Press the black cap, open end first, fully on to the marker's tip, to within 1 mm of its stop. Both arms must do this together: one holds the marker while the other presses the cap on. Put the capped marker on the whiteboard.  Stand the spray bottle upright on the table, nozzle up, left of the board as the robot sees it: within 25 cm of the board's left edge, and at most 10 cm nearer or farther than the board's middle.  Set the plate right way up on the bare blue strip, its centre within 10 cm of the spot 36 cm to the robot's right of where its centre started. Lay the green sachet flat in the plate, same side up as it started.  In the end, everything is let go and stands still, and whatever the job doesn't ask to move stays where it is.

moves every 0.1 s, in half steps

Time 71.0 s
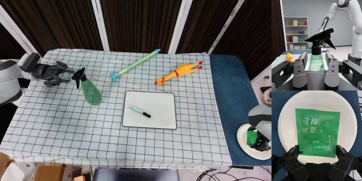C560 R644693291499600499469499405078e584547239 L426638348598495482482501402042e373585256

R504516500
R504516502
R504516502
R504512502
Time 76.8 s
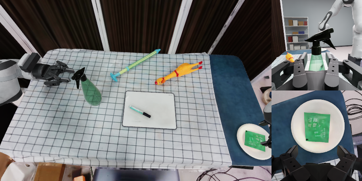C560 R645674292500600500469500405085e577540227 L426638348598495482482501402042e373585256

R500492498
R500496500
hold
hold
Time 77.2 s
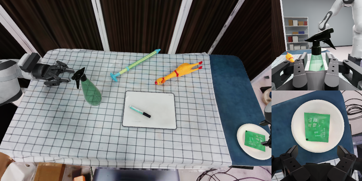C560 R645674292500600500469500405085e577540227 L426638348598495482482501402042e373585256

hold
hold
hold
hold
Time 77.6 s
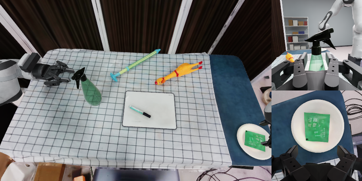C560 R645674291500600500469500405085e577540227 L426638348598495482482501402042e373585256

hold
hold
hold
hold
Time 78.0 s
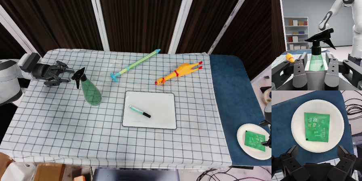C560 R645673291500600500469500405085e577540227 L426638348598495482482501402042e373585256

hold
hold
hold
hold
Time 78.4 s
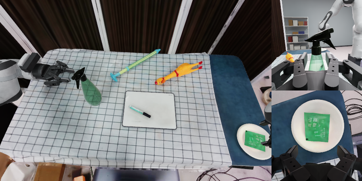C560 R645673291500600500469500405085e577540227 L426638348598495482482501402042e373585256

done
